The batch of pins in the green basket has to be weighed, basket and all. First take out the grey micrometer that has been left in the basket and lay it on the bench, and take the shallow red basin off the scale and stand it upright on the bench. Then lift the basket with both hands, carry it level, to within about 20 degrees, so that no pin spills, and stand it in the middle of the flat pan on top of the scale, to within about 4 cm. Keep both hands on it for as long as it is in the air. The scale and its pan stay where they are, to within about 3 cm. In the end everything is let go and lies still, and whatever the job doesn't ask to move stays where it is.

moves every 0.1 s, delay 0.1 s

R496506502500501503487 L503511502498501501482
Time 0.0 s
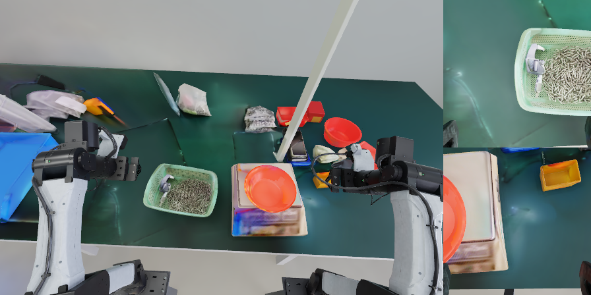C551 R606643330501589546600501497098 L430638336502586552600500495098

R492511504501503506487 L506522504496502502482
R484521508502505511473 L511540508492504503465
R476526510503507516479 L515551510490505504473
R468532511504508520482 L517561510488506505479
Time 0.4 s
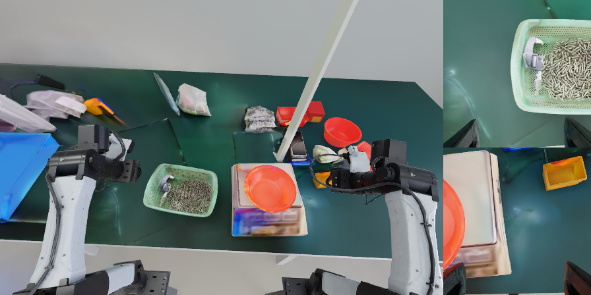C551 R605648332498589546600505494070 L433648338503589546600501491060

R464535511503510523491 L516566511486506506490
R463536510503511525500 L516568511486506507495
R463536511502511526500 L516568512486505507500
R466531509501510525500 L516564510487505507500
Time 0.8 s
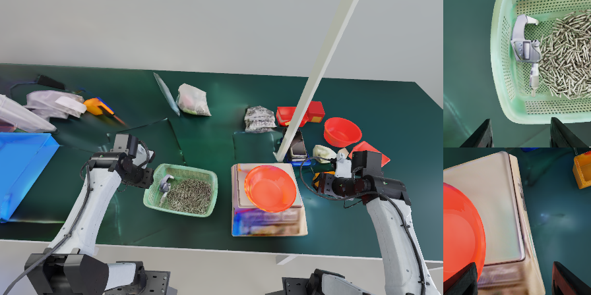C551 R596661337486585551596524486057 L439670342502595531598504482045

R468527507501509523500 L515560510487505506500
R474518504501507518500 L511546507490504505500
R479511501500505514500 L508535506493502504500
R485503500500503510500 L504517503497501503500
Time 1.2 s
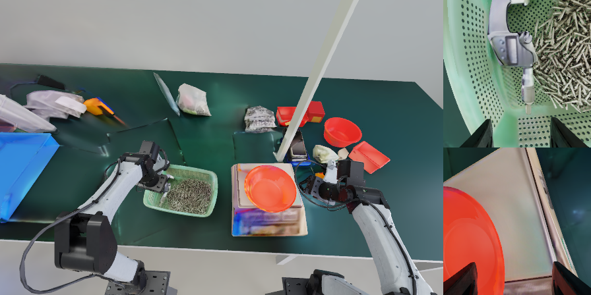C551 R589671340475580554588541479057 L444690345499599517597505475045

R489499500500502507500 L502507502
R492497500501501505500 L501502501
R493497500501500503500 L501502501
R493497500502499503500 L501502501
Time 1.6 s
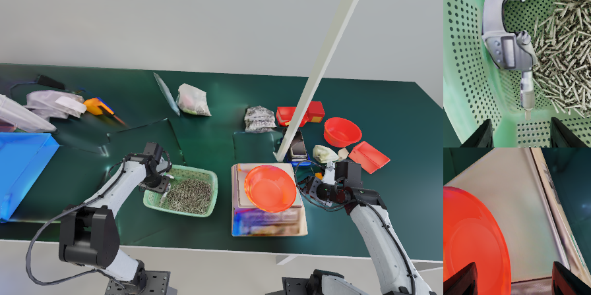C551 R587672340473580554586546475057 L444692345497599515596506474045

R494497500 L501502501
R495497500
R496499500
R498499500
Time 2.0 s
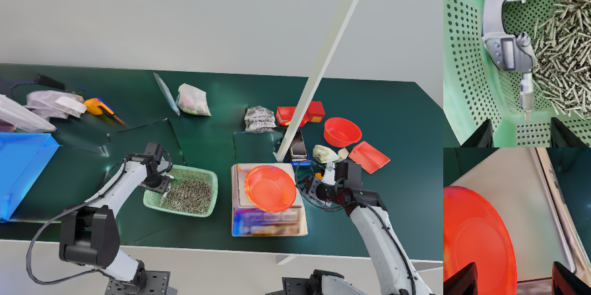C551 R586671340471578555585548477057 L445692346497599515596507474045

hold
hold
hold
R497507501 L501510499500499500500
R493513502 L502520498500497500500
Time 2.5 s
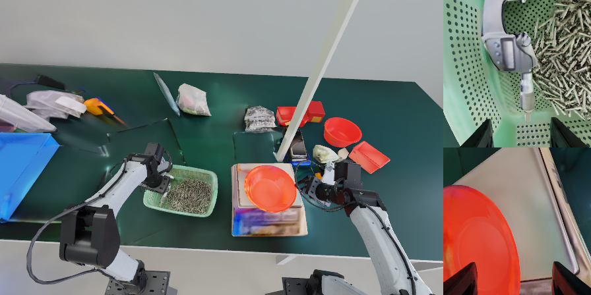C551 R585671340470578556584548477057 L445693346497599516596507475045

R489521502 L501529495
R489525502 L500533495
R491525502498503498493 L499533496
R492525502497503498493 L500532497
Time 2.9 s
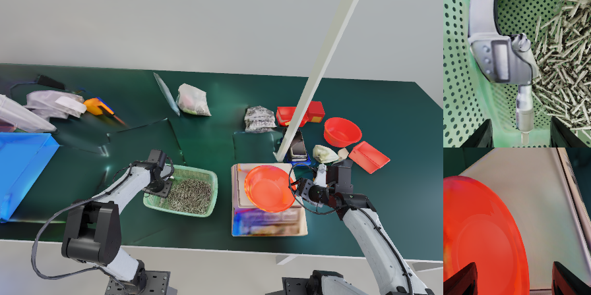C551 R580677341468576556584550481055 L445703345497599516597507477045

R496521502497503498483 L500525498
R498519502497503498486 L500519498
R501514501497503498493 L499510499
R503510501497503498500 L499504499
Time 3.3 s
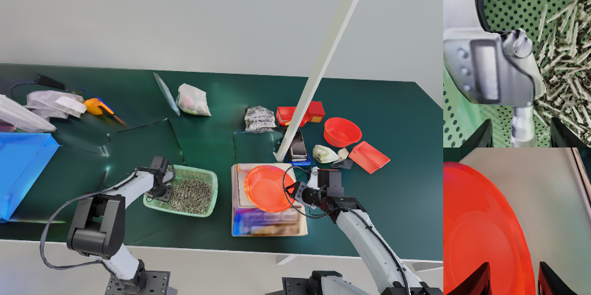C551 R577682341468576556584550480037 L445712345496599515597507477045

R504507501498503498500
R504507501498502498500
R504506501498502498500
R504506501498502498500
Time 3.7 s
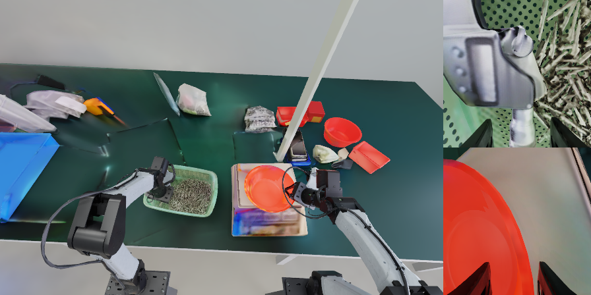C551 R577683341469577556584550479037 L445712345496599515597507477045

R503505501
R502503501
hold
hold
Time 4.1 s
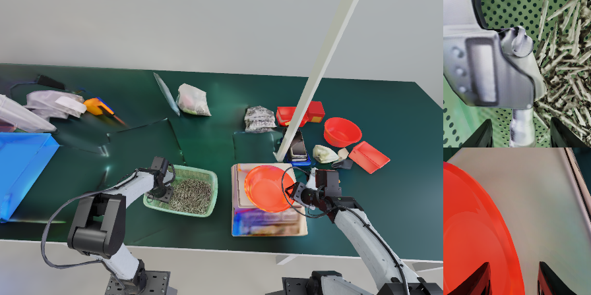C551 R578684341471578555584548477037 L445712345496599515597507477045

hold
hold
R500498500500499500464 L500498500500500500460
R500498500500500500464 L500497500500500500460
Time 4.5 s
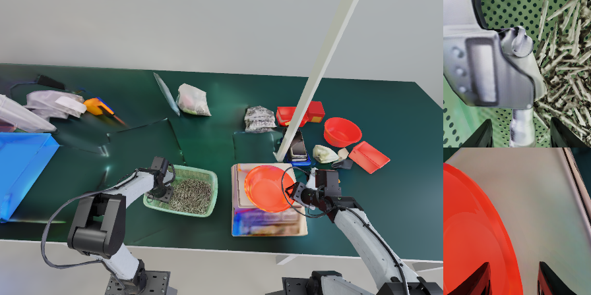C551 R578684342471578555585548476012 L445712345496599515597507477020

R500497500500500500489 L500497500501500500481
R500497500500499500494 L500497501501500500483
R500494500501499500494 L501491499501500500483
R499491500501499500494 L502484497501500500483
R500485500 L504470495
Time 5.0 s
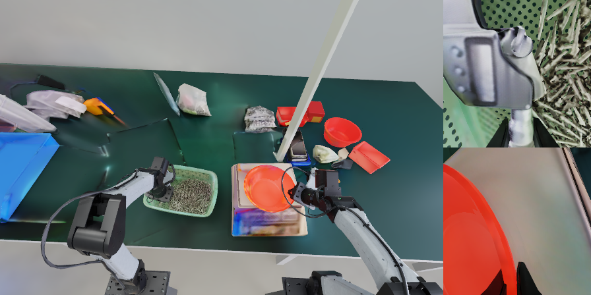C551 R578684342471578555585548476007 L445712344496599515597507477018

R500477501 L506456496
R500468502 L507436506506500499490
R499460505504499500494 L505421512508499499490
R499459508505499500494 L504425516510499498490
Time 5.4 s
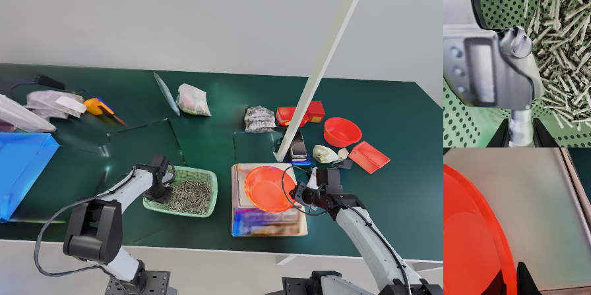C551 R579682340472581552585546474007 L446703338495600506597506476018

R499462507506499500494 L504435519512499498490
R499472505505499500494 L504455515510500499490
R499480504504499501494 L503469511508500499490
R499484503504499501494 L503476510508500499490
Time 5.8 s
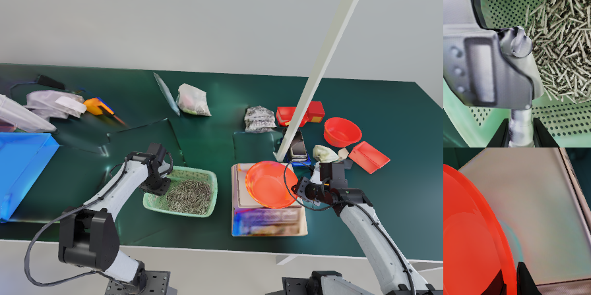C551 R579675341472580553585546474007 L446690340496600509597506476018

R498484504504499501494 L503478509508500499490
R498484504504499501494 L503478510508500499490
R498484504504499501494 L503478510508500499490
R499487503504499501494 L502480508507500499490
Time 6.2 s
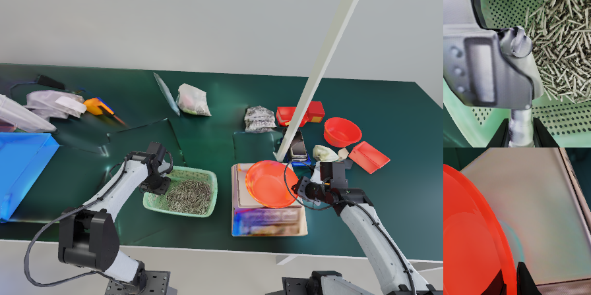C551 R579674341472580553585546474007 L446688341496599510597507476018

R499491501 L501487505505499499490
R498494499 L500494502
R499495500 L500500500
R499497500
